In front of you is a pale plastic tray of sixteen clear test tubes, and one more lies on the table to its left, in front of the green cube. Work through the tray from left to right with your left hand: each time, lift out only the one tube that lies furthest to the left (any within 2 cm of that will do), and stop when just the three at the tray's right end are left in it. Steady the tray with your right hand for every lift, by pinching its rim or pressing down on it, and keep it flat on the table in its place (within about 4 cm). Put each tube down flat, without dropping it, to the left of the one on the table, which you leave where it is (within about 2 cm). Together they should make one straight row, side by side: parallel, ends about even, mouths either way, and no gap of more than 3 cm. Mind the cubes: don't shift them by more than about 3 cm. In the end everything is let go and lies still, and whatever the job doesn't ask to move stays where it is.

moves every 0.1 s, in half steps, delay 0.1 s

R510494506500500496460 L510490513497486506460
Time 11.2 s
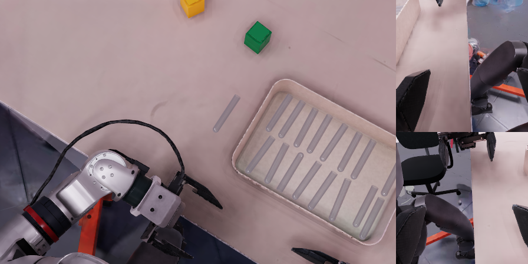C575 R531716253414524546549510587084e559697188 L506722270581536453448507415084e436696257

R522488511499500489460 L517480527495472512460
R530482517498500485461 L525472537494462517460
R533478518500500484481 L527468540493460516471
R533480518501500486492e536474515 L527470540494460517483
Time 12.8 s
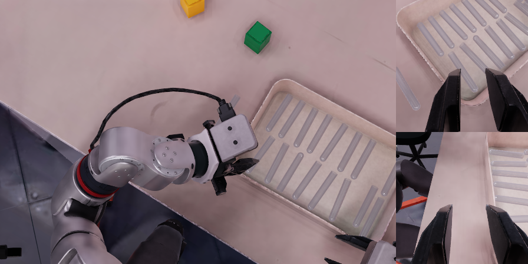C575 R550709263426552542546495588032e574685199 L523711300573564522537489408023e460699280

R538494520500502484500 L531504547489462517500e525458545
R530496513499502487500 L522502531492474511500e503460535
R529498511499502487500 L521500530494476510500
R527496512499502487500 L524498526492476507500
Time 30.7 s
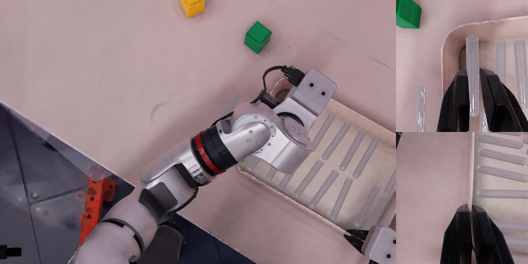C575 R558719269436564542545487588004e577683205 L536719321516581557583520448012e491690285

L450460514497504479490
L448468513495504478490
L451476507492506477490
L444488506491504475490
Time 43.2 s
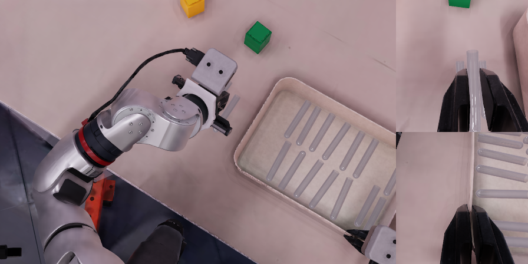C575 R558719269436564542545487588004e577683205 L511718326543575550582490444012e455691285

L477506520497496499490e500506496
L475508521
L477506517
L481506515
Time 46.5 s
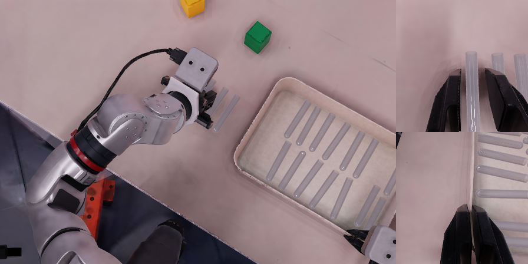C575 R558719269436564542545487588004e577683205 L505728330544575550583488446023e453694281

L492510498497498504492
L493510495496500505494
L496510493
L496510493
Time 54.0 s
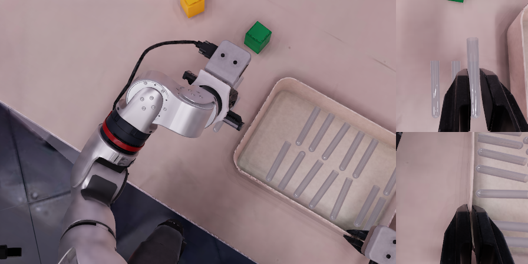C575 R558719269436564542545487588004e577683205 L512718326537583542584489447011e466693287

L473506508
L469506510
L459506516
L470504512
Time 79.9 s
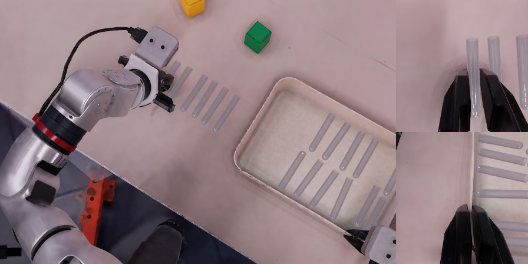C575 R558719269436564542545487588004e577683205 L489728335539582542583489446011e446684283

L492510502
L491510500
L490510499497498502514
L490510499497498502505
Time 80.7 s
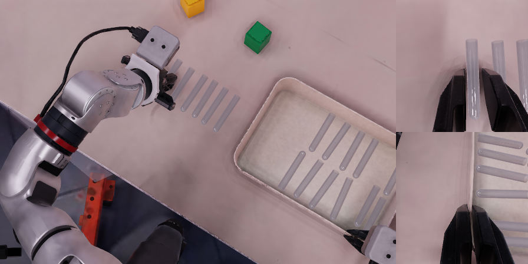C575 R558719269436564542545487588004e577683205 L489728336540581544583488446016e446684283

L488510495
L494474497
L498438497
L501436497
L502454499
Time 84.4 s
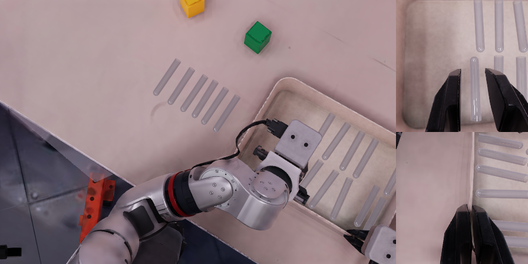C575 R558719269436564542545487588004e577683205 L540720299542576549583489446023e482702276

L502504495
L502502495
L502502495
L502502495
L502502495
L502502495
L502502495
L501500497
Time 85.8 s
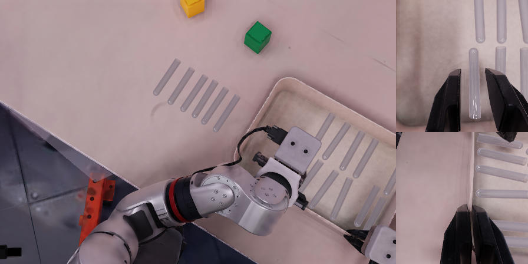C575 R558719269436564542545487588004e577683205 L540724297541577548583489446023e482704274

L503528501
L501520502
L499510503
L497510499
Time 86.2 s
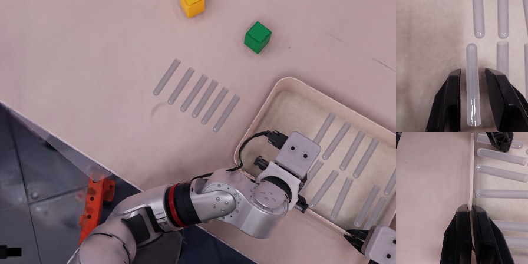C575 R558719269436564542545487588004e577683205 L541727297542576549583489445023e481705273

L496510497499502503477
L495510498499500503477
L498510497498502501488
L497510495497502502489
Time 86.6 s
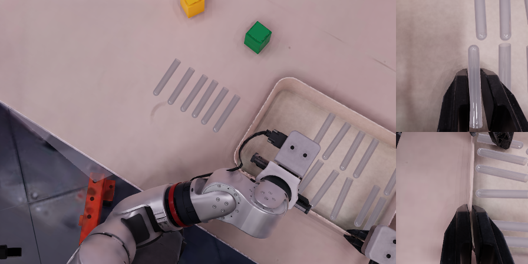C575 R558719269436564542546487588004e577683205 L541727298542576550583489446012e481705273

L497510495497502502489
L494474497
L491438500
L496436500
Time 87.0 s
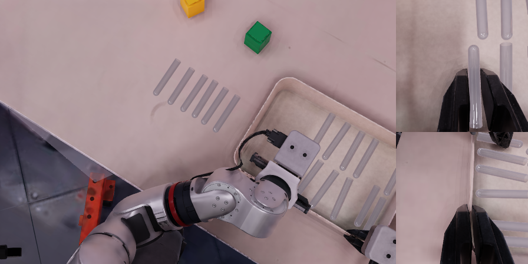C575 R558719269436564542545487588004e577683205 L540725298541576550583490446012e481704274

L502458495
L489484501
L484488509499500498490
L469482531
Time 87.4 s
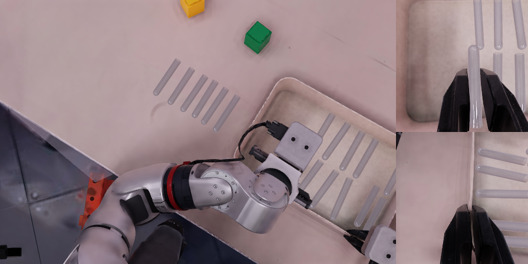C575 R558719269436564542545487588004e577683205 L539718298541576549583491445012e479699281

L456474548503500494490
L454476549503500494490
L454478544503500494490
L451482548502500495490
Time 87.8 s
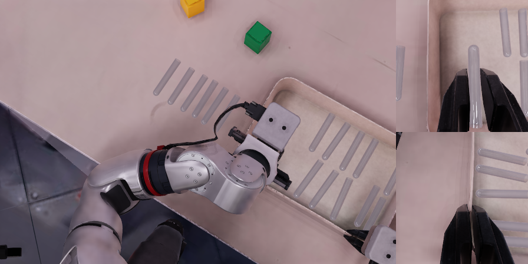C575 R558719269436564542545487588004e577683205 L531716306542575551583491445012e472696285

L449484549e440470515
L448488547e440468511
L447492548
L451494543
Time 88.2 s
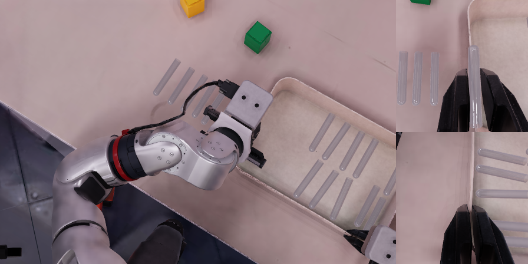C575 R558719269436564542545487588004e577683205 L521715314542574552583491445012e462692287

L446498546
L440502552
L440502552
L441500554501496497490
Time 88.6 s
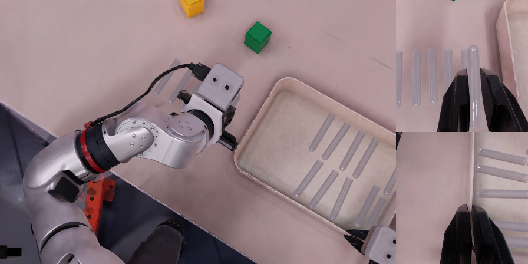C575 R558719269436564542545487588004e577683205 L512717320543575550582489444012e453688285

L437502556e471488489
L439502555500496500490e476492490
L436502554
L432502554
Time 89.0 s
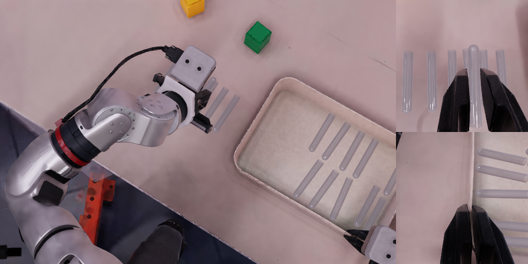C575 R558719269436564542545487588004e577683205 L503719327544576548582488444012e447686284

L432502554501494502490
L444500547
L452498541
L459496537
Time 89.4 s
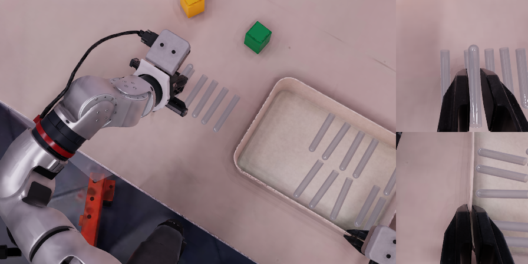C575 R558719269436564542545487588004e577683205 L494721333543577547582488445012e444683283

L468494529
L472496524
L473494522
L473494522
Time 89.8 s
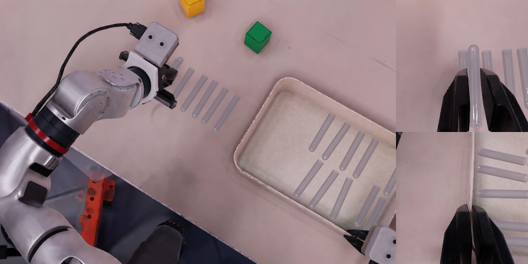C575 R558719269436564542545487588004e577683205 L490722336543577547582487445012e443682283

L473492522503496501490
L478490519
L479490521
L482488521
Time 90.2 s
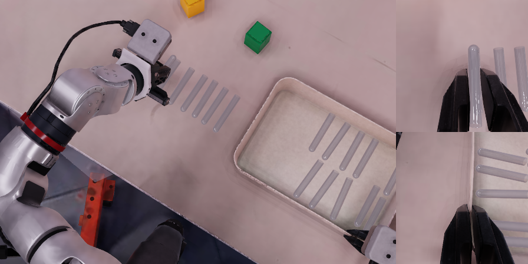C575 R558719269436564542545487588004e577683205 L487723338543577546583487445012e443681283

L484486520504496500490
L486484517504496500490
L490484515504496500490
L490484515504496500490
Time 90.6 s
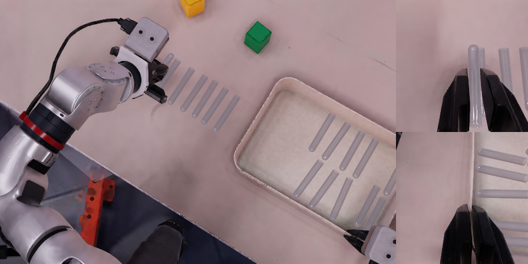C575 R558719269436564542545487588004e577683205 L486724339543578546583487445012e443680283

L490486515504496500490
L491486512504496500490
L491486512
L491484512
L492484511
L492484511
L492484511
L492484511
L492484511
L494488510
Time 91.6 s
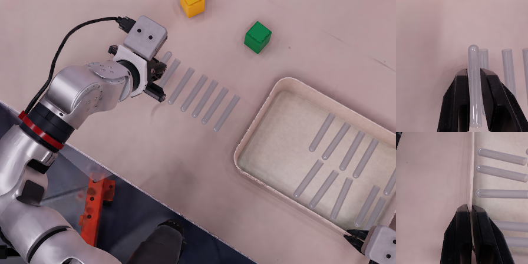C575 R558719269436564542545487588004e577683205 L486723339542577548583489446012e443680283

L497492506
L497496504
L497496504
L497496504
L497498504
L497498504
L497498504
L499498503
L499496503
hold
L499496503
L495512503
L491526500
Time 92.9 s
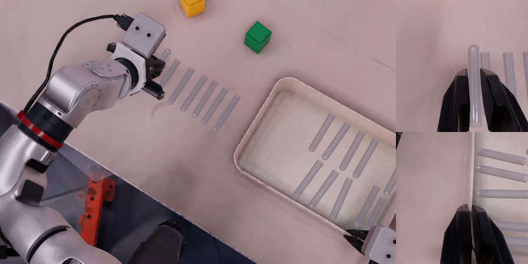C575 R558719269436564542545487588004e577683205 L485722340542577548583488446012e443680283

L494536501
L498540497
L500530500
L497522499
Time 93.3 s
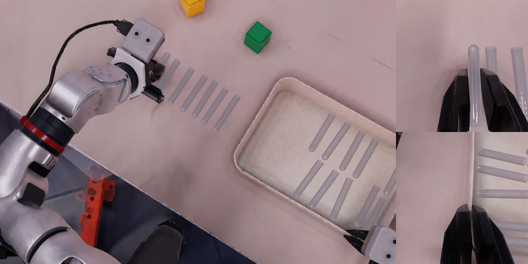C575 R558719269436564542545487588004e577683205 L485727340542576549583488446012e443682282

L497514499
L499510498
L498510497498500501514
L497510495
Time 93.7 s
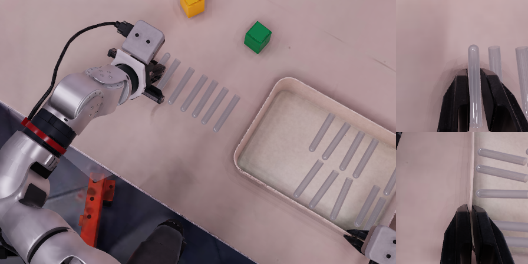C575 R558719269436564542545487588004e577683205 L485728341543576550583488446013e443683282

L497510495
L497510495497500504492
L496512493497500504491
L496512493497500502494
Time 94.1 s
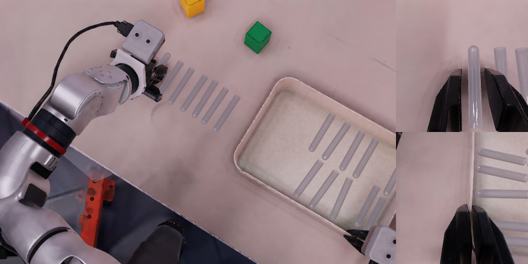C575 R558719269436564542545487588004e577683205 L485728341542575550584489446019e443683282

L499510494
L500510491
L498510492
L499474494
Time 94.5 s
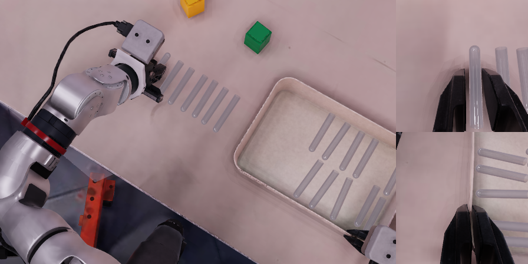C575 R558719269436564542545487588004e577683205 L485728341542575550584489446016e443682282

L500438496
L503438498
L508460498
L517488489
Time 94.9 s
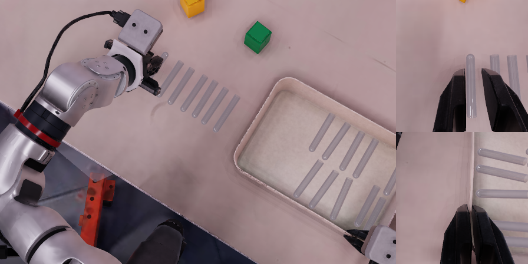C575 R558719269436564542545487588004e577683205 L484721341541576550584490447016e442679283

L527490487
L554486477497502499507
L570486470496502500507
L572488465496502500505
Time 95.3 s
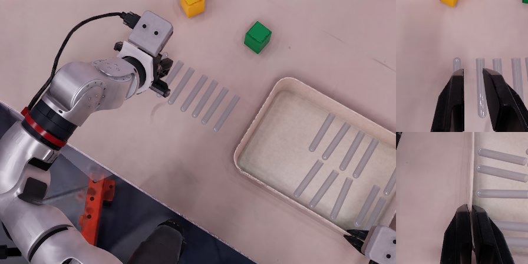C575 R558719269436564542545487588004e577683205 L490718339541577550584490447020e445680284

L571490463
L573490462497502502500
L572488465497504502500
L571492463495504503500
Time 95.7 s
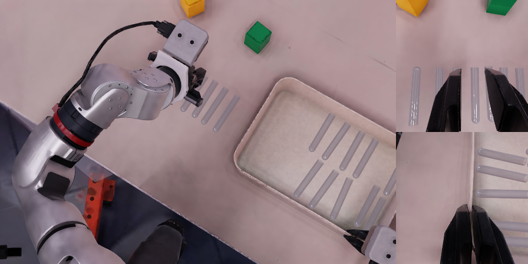C575 R558719269436564542545487588004e577683205 L502716334541577549584489447022e452684287

L573492462495504503500e564526512
L573492462495504503500e567526509
L571492463495504503500
L567492468
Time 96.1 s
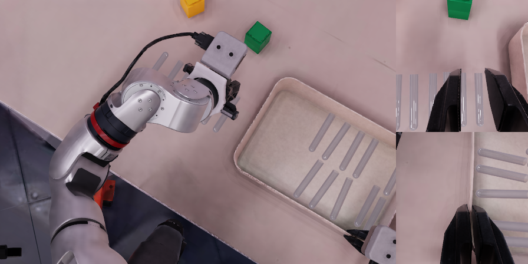C575 R558719269436564542545487588004e577683205 L515714328540578547584489446022e462688289

L569496464
L572500465495502503500
L576502464
L574506464495504503500e572508490
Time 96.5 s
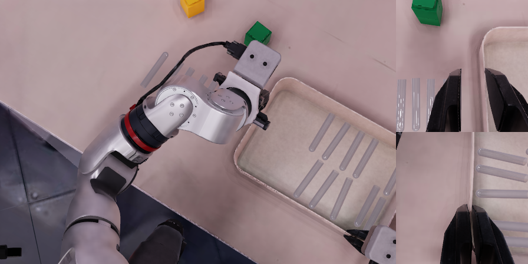C575 R558719269436564542545487588004e577683205 L525712324540579547584489447022e471689290

L570514466e568512483
L568520469
L564518476503500505500
L543512483
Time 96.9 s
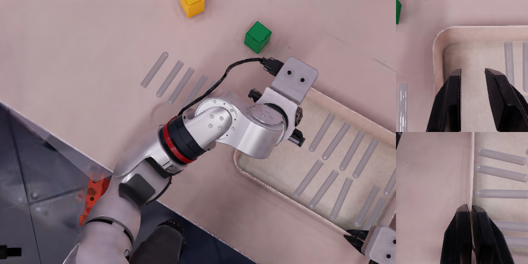C575 R558719269436564542545487588004e577683205 L539715317540581543583487446022e483691287

L537512484
L534514483
L540512482
L534508483
